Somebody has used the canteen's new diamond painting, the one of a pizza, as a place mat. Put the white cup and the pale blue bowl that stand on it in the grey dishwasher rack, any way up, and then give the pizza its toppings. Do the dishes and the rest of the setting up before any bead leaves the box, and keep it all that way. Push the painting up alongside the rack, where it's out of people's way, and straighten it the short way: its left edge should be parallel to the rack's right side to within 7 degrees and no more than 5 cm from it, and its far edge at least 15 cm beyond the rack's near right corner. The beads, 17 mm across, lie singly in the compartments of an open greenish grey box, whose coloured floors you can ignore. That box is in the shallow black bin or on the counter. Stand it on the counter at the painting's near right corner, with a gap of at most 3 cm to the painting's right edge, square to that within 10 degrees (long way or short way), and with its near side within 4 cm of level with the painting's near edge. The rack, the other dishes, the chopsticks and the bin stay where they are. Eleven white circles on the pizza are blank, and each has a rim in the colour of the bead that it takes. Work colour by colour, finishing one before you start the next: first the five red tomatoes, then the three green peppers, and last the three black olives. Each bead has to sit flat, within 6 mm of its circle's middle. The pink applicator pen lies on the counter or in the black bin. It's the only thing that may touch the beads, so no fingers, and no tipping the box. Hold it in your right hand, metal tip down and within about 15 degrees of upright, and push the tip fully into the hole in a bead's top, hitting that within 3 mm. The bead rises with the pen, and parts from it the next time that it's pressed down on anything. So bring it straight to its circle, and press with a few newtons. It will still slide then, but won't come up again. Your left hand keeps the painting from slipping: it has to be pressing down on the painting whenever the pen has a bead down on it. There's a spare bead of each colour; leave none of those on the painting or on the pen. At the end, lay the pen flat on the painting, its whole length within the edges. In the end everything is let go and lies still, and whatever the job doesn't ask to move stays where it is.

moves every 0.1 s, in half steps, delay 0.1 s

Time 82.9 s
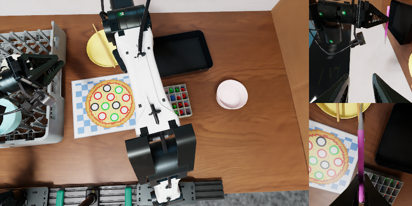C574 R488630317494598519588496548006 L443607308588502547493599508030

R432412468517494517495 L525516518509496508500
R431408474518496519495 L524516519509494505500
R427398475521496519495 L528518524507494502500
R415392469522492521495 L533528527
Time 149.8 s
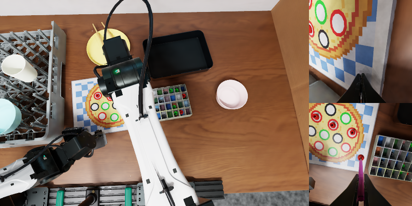C574 R487633289494599515593500536006 L440670269501583556514556418000

R436494501504480502495 L497512490494502502500
R456500513508488504495 L495512491494502502500
R467508517508494504495 L495512491494502502500
R473520512505494503495 L495512491494502502500
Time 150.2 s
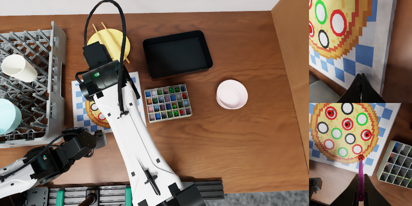C574 R478636289492598515589500545006 L440670269501583556514556418000

R480528501 L495512491494502502500
R488528495 L497512490494502502500
R489526493 L497512490494502502500
R489522493 L495512491494502502500
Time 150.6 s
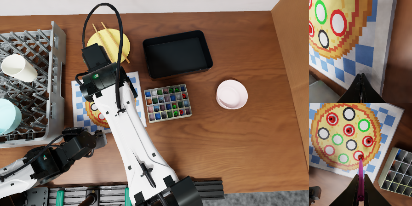C574 R477639290491598516589500546006 L440670269501583556514556418000

R489522493 L495512491494502502500
R491522492 L495512491494502502500
R492522494 L497512490494502502500
R491516492 L495512491494502502500
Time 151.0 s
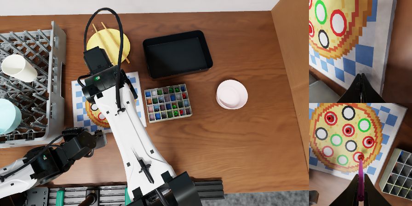C574 R477643290491598516589500546006 L440670269501583556514556418000

R491510495 L495512491494502502500
R491506495 L495512491494502502500
R491504495 L497512490494502502500
R491504495 L497512490494502502500
R491504495 L495512491494502502500
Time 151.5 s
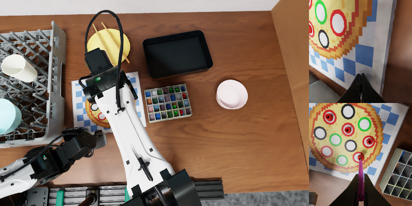C574 R477643290492598516589500546006 L440670269501583556514556418000

R493504495 L495512491494502502500
R496502495 L495512491494502502500
L495512491494502502500
L497512490494502502500
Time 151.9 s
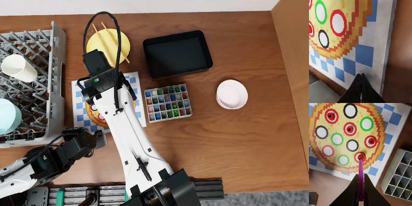C574 R476644290492598516588500547006 L440670269501583556514556418000

L497512490494502502500
L495512491494502502500
R499508498497500497495 L495512491494502502500
R497514497495500497495 L495512491494502502500
R499520498495500497495 L495512491494502502500
R502514499 L495512491494502502500
R502512499496500498495 L497512490494502502500
R502514499495500497495 L497512490494502502500
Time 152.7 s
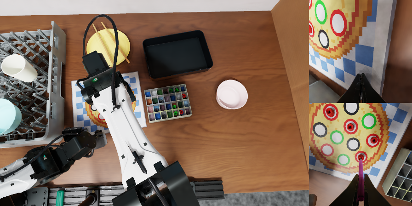C574 R475647289493599513588500548006 L440670269501583556514556418000

R502516499495500497495 L495512491494502502500
R501512502 L495512491494502502500
R503510500 L495512491494502502500
R503510500 L495512491494502502500
R503510500 L497512490494502502500
R503510500 L497512490494502502500
R503510500 L495512491494502502500
R503510500 L495512491494502502500
R503510500 L495512491494502502500
R503510500 L495512491494502502500
R500476503507500502495 L497512490494502502500
R499444506518500509495 L497512490494502502500
R501420504524500514495 L495512491494502502500
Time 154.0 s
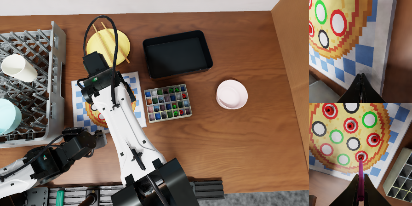C574 R475647289493599512588500548006 L440670269501583556514556418000

R500398503531500516495 L495512491494502502500
R524410514514510507495 L495512491494502502500
R552430525495520497495 L497512490494502502500
R548444536493520495495 L497512490494502502500
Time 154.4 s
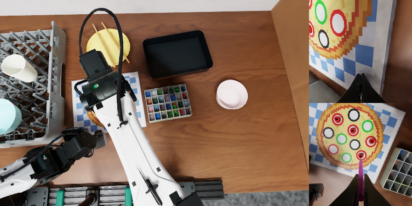C574 R477636288490598518588501547006 L440670269501583556514556418000

R557458546502524499495 L495512491494502502500
R570470538503526500495 L495512491494502502500
R583474535503530500495 L495512491494502502500
R587476532504530499495 L497512490494502502500
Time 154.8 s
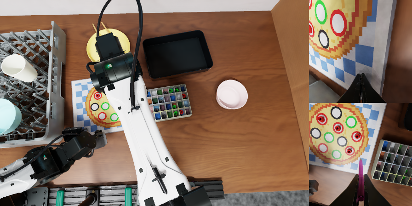C574 R487633292494599515594501535006 L440670269501583556514556418000

R588478531506530501495 L497512490494502502500
R591478528506532501495 L495512491494502502500
R565478522506522501495 L495512491494502502500
R563478520507520499495 L495512491494502502500
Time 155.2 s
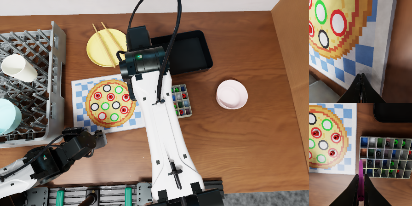C574 R500633295496599515598501519006 L440670269501583556514556418000

R573480522507524499495 L495512491494502502500
R593480524506530498495 L495512491494502502500
R568480522506522498495 L497512490494502502500
R566480523507520499495 L497512490494502502500
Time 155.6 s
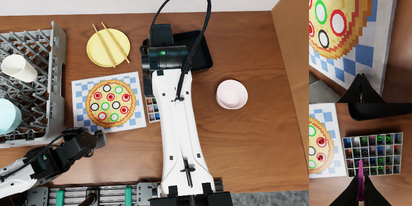C574 R511633296498599515600501506006 L440670269501583556514556418000

R576480525507524499495 L495512491494502502500
R594480529507530499495 L495512491494502502500
R569478526506520498495 L495512491494502502500
R567478525507520496495 L497512490494502502500
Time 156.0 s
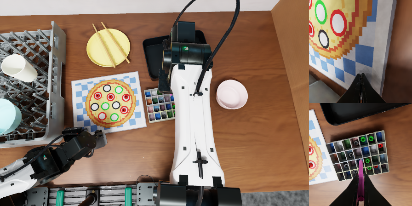C574 R522634298500599515600501493006 L440670269501583556514556418000

R576478525507522496495 L497512490494502502500
R590478524507528496495 L495512491494502502500
R572480521506522498495 L495512491494502502500
R541488515506512498495 L495512491494502502500
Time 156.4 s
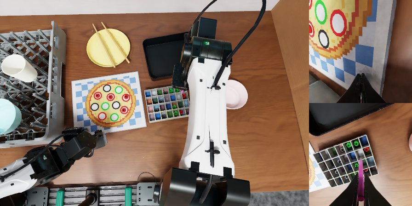C574 R532634301502599515598501482006 L440670269501583556514556418000

R517494512506506498495 L497512490494502502500
R513506510506504498495 L497512490494502502500
R512518505504504499495 L495512491494502502500
R510528497 L495512491494502502500
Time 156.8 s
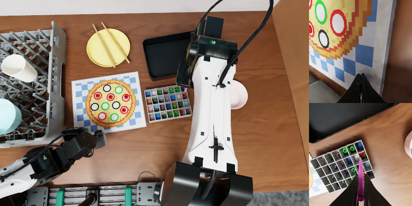C574 R535635303503598517598501480006 L440670269501583556514556418000

R511518494 L495512491494502502500
R510512497 L495512491494502502500
R513512500 L497512490494502502500
R513514500 L497512490494502502500
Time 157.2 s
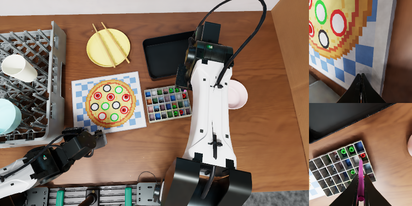C574 R535639303503598517598501480006 L440670269501583556514556418000

R512516498 L495512491494502502500
R512518498 L495512491494502502500
R512518498 L495512491494502502500
R512512498 L497512490494502502500
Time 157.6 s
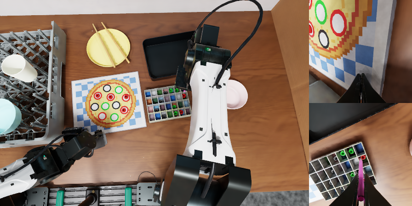C574 R535642303503598518598501480006 L440670269501583556514556418000

R512506498 L495512491494502502500
R512502498 L495512491494502502500
R512502498 L495512491494502502500
R512502498 L497512490494502502500
R510502497 L497512490494502502500
R509500498 L495512491494502502500
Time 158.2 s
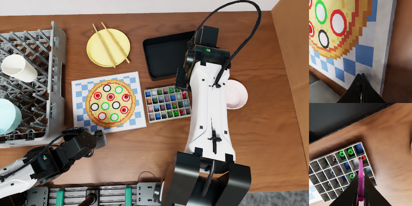C574 R535642303503598518598501479006 L440670269501583556514556418000

R506500498 L495512491494502502500
L495512491494502502500
L497512490494502502500
L497512490494502502500
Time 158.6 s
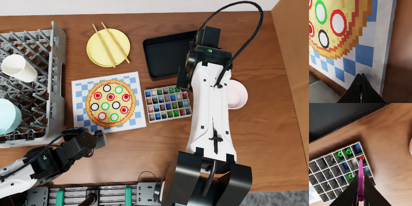C574 R536642303503598517598501478006 L440670269501583556514556418000

L495512491494502502500
R500508500497500500495 L495512491494502502500
R500514500 L495512491494502502500
R502518499494500499495 L495512491494502502500
R502514499 L497512490494502502500
R502514499494500499495 L497512490494502502500
R500516497494500499495 L495512491494502502500
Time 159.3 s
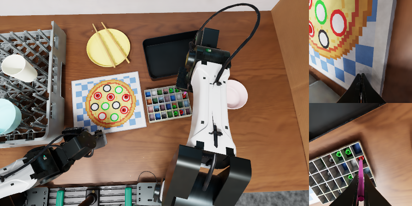C574 R536645303502599515598501478006 L440670269501583556514556418000

R500518497493500501495 L495512491494502502500
R500512497 L495512491494502502500
R502510499 L495512491494502502500
R502510499 L497512490494502502500
R502510499 L497512490494502502500
R502510499 L495512491494502502500
R502510499 L495512491494502502500
R502510499 L495512491494502502500
R502510499 L495512491494502502500
R502510499 L497512490494502502500
R502486493502500499495 L497512490494502502500
R502460490507502496495 L495512491494502502500
R501452486510502497495 L495512491494502502500
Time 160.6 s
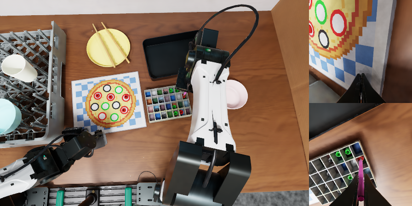C574 R536646303502599514598501478006 L440670269501583556514556418000

R501442486512502495495 L495512491494502502500
R500434487516500494495 L497512490494502502500
R500434487516500494495 L497512490494502502500
R497426490520500493495 L495512491494502502500
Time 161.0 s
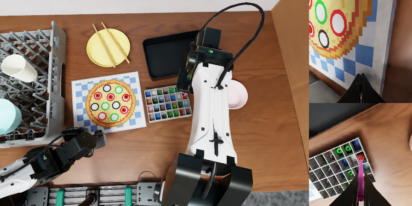C574 R536640301503599517597501477006 L440670269500583556514556418000

R495420491523498494495 L495512491494502502500
R469430494507490496495 L495512491494502502500
R442444496492480499495 L495512491494502502500
R421456506496472498495 L495512491494502502500
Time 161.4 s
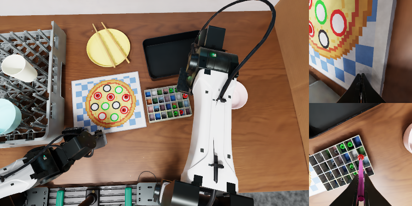C574 R534634298503598518598501479006 L440670269500583556514556418000

R412468510506468498495 L497512490494502502500
R417478497506470498495 L497512490494502502500
R416480487506470498495 L495512491494502502500
R413482476506468498495 L495512491494502502500
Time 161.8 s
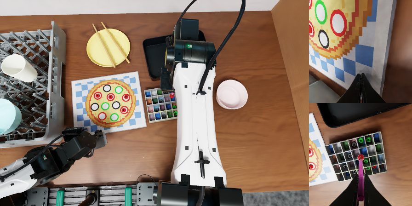C574 R519633298500599515600501496006 L440670269500583556514556418000

R413480474507468499495 L495512491494502502500
R414478475509468498495 L495512491494502502500
R414480475508468501495 L497512490494502502500
R414482475508468501495 L497512490494502502500
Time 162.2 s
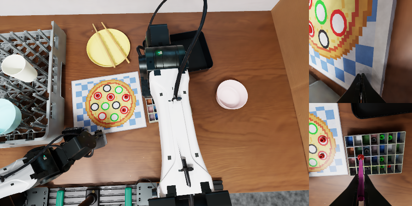C574 R507633295498599514599501511006 L440670269500583556514556418000

R413482476508468501495 L495512491494502502500
R411482478510468502495 L495512491494502502500
R414482478510470502495 L495512491494502502500
R414484475510470502495 L497512490494502502500
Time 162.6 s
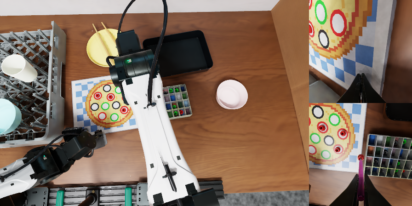C574 R493634292495599513596501528006 L440670269500583556514556418000

R411484475510470502495 L497512490494502502500
R414486475507470502495 L495512491494502502500
R416488477506472501495 L495512491494502502500
R411490480507470502495 L495512491494502502500
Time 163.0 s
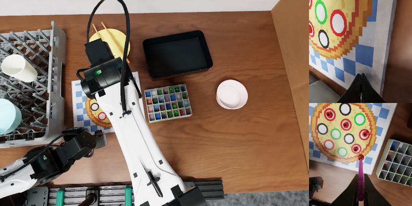C574 R477634287493599513589501545006 L440670269500583556514556418000

R410490486507470502495 L497512490494502502500
R407482491508470504495 L495512491494502502500
R404478494509470505495 L495512491494502502500
R407476491509470505495 L495512491494502502500
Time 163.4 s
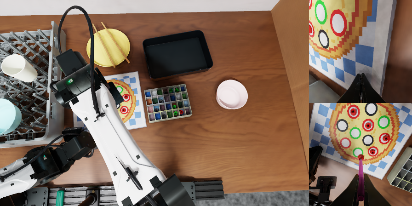C574 R466637283492599510582501557006 L440670269500583556514556418000

R432476497509478505495 L497512490494502502500
R453492503509486505495 L497512490494502502500
R467504507509490505495 L495512491494502502500
R471514506508490504495 L495512491494502502500
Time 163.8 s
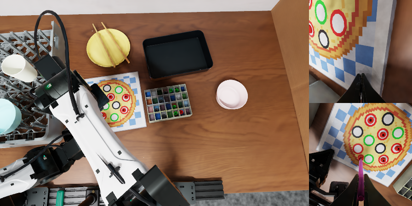C574 R457637283490599511577501564006 L440670269500583556514556418000

R479520497504490502495 L495512491494502502500
R488522492502492499495 L497512490494502502500
R492518491502492499495 L497512490494502502500
R491516492502492499495 L495512491494502502500
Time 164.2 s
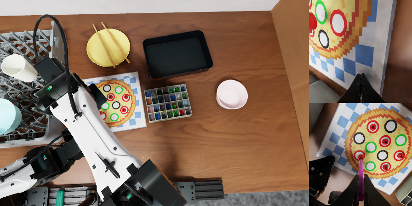C574 R455641284488599512576501565006 L440670269500583556514556418000

R491514492502492499495 L495512491494502502500
R491514492502492499495 L495512491494502502500
R492514491503492500495 L495512491494502502500
R492510491503492500495 L497512490494502502500
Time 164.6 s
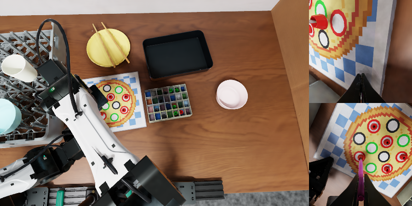C574 R454644284488599512576501565006 L440670269500583556514556418000

R492504491502492499495 L497512490494502502500
R492496494503492500495 L495512491494502502500
R492494494503492500495 L495512491494502502500
R491494492503492500495 L495512491494502502500
R492494494503492500495 L497512490494502502500
R493494495503494500495 L497512490494502502500
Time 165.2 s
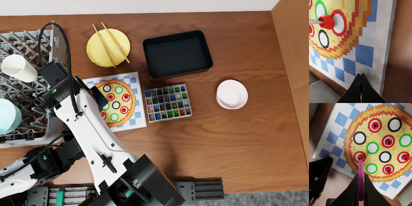C574 R454645283488599512576501565006 L440670269500583556514556418000

R496494498 L495512491494502502500
R497494500 L495512491494502502500
R500496500 L495512491494502502500
R500496500 L495512491494502502500
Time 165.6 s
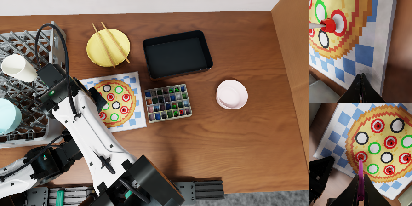C574 R454645283488599512574501567006 L440670269500583556514556418000

R501496502 L495512491494502502500
R500494500 L497512490494502502500
R500494500 L497512490494502502500
R500494500 L495512491494502502500
R500494500 L495512491494502502500
R500494500 L495512491494502502500
R500494500 L497512490494502502500
R500496500 L497512490494502502500
L495512491494502502500
L495512491494502502500
